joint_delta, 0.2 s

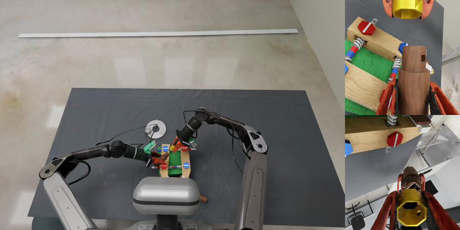R joints 39 157 -94 46 -72 141, 403 -17 263, -51 58 -63, -85 -23 47, 26. L joints -27 133 -57 -15 31 1, 355 47 224, -6 -86 -51, -85 -22 48, 29. Camera 52 -24 1212, 50 1 -87, -1 -100 -2

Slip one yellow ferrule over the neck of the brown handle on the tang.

R495497510501508501474 L500500500500500500471
